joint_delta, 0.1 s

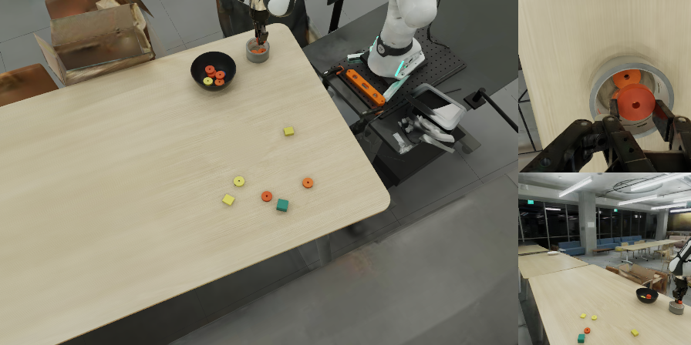R joints -30 13 -11 -139 8 153 -32, 370 -328 85, 1 0 -100, 27 96 0, 34. Camera 1014 682 1303, -25 -38 -89, -85 53 0

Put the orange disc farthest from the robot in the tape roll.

R495550510509523537481466
